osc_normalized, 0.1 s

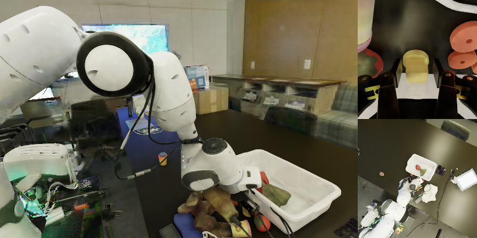R 695 -51 20, 45 4 -89, -9 100 0, 47. Camera 290 -446 557, 35 88 -31, 92 -38 -6

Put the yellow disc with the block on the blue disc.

[0.000, 0.002, -0.002, 0.000, 0.000, 0.000, 0.85]
